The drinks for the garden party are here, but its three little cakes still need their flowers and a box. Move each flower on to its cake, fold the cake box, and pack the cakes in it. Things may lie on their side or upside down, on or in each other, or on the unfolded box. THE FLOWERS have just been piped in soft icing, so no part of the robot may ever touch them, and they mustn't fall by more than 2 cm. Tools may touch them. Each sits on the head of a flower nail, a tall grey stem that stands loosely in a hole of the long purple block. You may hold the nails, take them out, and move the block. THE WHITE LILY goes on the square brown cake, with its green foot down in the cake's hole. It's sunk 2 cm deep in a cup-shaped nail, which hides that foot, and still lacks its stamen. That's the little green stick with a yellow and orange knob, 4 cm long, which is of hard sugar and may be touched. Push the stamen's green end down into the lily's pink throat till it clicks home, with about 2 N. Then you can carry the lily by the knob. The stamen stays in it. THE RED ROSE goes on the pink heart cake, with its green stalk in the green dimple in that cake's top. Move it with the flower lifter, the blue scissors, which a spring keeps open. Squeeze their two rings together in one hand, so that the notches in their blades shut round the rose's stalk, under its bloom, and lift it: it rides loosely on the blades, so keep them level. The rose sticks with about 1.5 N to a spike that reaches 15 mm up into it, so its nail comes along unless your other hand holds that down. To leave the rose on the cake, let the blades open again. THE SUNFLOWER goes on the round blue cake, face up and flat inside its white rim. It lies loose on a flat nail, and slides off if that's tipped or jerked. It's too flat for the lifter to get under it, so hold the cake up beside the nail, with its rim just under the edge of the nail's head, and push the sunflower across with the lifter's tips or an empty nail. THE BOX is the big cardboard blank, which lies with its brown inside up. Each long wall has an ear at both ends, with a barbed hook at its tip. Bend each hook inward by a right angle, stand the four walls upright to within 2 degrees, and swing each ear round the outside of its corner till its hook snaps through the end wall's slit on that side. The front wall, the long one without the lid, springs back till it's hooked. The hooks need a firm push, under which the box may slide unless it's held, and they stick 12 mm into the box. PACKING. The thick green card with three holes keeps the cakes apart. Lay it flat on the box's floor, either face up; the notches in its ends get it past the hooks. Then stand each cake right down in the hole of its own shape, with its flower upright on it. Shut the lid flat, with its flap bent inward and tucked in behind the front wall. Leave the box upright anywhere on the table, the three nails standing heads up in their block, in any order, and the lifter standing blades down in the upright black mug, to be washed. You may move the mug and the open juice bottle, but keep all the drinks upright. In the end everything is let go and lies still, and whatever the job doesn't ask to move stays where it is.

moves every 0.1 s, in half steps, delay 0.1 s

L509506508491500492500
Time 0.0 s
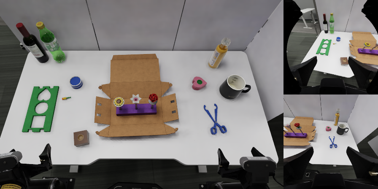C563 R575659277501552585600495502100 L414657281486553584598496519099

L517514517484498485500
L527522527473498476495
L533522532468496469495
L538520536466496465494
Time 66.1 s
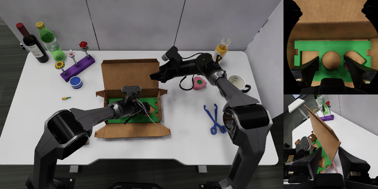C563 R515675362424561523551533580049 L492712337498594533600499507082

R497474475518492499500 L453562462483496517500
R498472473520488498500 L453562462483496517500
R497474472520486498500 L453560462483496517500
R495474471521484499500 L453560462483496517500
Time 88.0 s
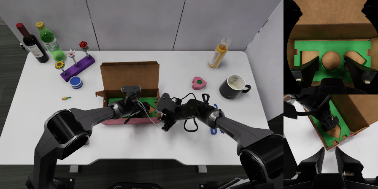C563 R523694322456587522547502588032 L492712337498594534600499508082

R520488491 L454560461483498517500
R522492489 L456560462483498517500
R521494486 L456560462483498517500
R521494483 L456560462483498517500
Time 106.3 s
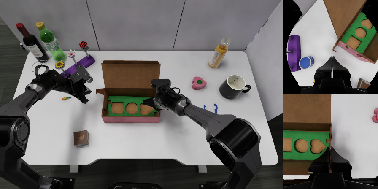C563 R519696336498595531600502500003 L443693350537588529560501420000

R516536477488498490498 L503498503499498494500
R516536477488498490498 L504498498
R516536477488498493498 L504498495
R515536478488498493498 L504498495
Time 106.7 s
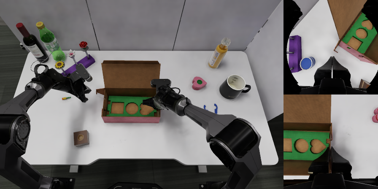C563 R519696336498595531600502500003 L443693351537588530561501421000

R515536478488498493498 L505498494
R516536477488498490498 L505498494
R516536477489498491498 L505498494
R516536477488498493498 L505498494
R516536477488498493498 L504498495
R516536477488498490498 L504498495
R516536477488498490498 L501498496
R516536477488498493498 L501500496
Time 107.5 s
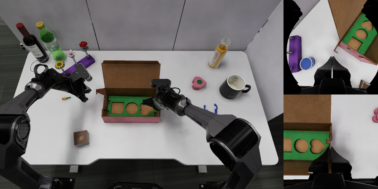C563 R519696336498595531600502500003 L443693351538587530561500421000

R516536477488498493498 L501500496
R515536478488498493498 L502500494
R516536477488498490498 L502500494
R516536477488498490498 L502500494
R516536477488498493498 L502500494
R515536478488498493498 L502500494
R516536477488498493498 L501500496
R516536477488498490498 L501500496
R516536477489498491498
R516536477488498493498
R515536478488498493498
R516536477488498490498 L500512497
R516536477488498490498 L501524498
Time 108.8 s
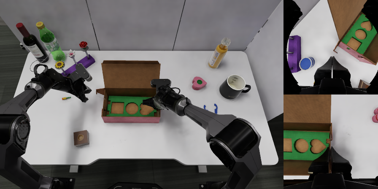C563 R519696336498595531600502500003 L443693350539587530561500421000

R516536477488498493498 L506536499
R516536477488498493498 L512544502
R515536478488498493498 L519534502
R516536477488498490498 L526520503
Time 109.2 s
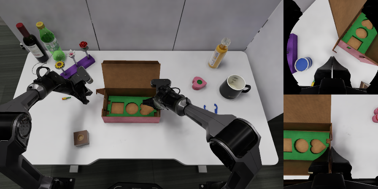C563 R519696336498595531600502500003 L444698350539587529561499421000

R516536477488498490498 L530510501
R516536477488498493498 L530506501
R515536478488498493498 L520506501
R516536477488498493498 L512506502
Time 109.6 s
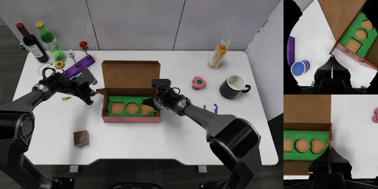C563 R519696336498595531600502500003 L448698350539587529561499420000

R516536477488498490498 L491504498
R516536477489498491498 L474500497
R516536477488498493498 L481466505501504498500
R516536477488498493498 L490430515504508495500
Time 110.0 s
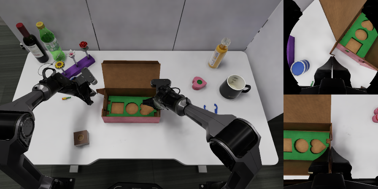C563 R519696336498595531600502500003 L446698350539587529562498421000

R516536477488498490498 L514434534509514489500
R516536477488498490498 L521454545513516487500
R516536477488498493498 L522480546511514486500
R515536478488498493498 L519496541508512486500
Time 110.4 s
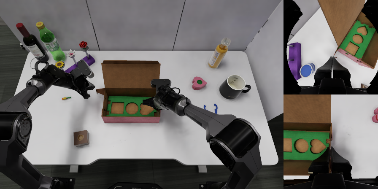C563 R519696336498595531600502500003 L448690355547583530555499417000

R515536478488498493498 L517500534506510489500
R516536477488498490498 L511498524505506494500
R516536477488498490498 L509502520504504495500
R516536477488498493498 L508506519
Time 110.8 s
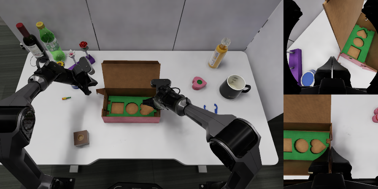C563 R519696336498595531600502500003 L450690359552580530552498414000

R515536478488498493498 L508510519
R515536478488498493498 L508510519503502500500
R516536477488498490498 L509510518
R516536477489498491498 L507508516
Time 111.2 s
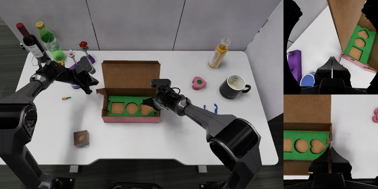C563 R519696336498595531600502500003 L450692360553580529551498414000

R516536477488498493498 L506504515
R515536478488498493498 L506500512
R516536477488498490498 L504498511
R516536477488498490498 L504498511
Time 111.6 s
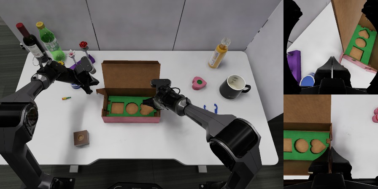C563 R519696336498595531600502500003 L451692361553580529551497414000

R516536477488498493498 L504498511
R515536478488498493498 L504498511
R515536478488498493498 L504498511
R516536477488498490498 L504498511
R516536477489498491498 L505500507
R516536477488498493498 L505500504
R515536478488498493498
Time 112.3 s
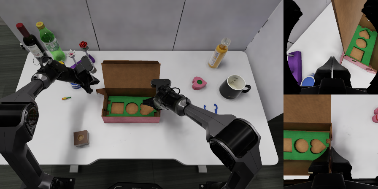C563 R519696336498595531600502500003 L451692362553579530551498414000

R516536477488498490498
R516536477488498490498
R516536477488498493498 L507518503
R515536478488498493498 L515534507501500498500
R515536478488498493498 L519542495
R516536477488498490498 L521542481
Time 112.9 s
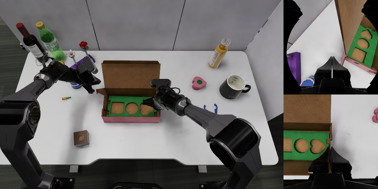C563 R519696336498595531600502500003 L453696363554579531551499414000

R516536477488498490498 L512530463
R516536477488498493498 L504520454
R515536478488498493498 L496508451
R515536478488498493498 L495498452
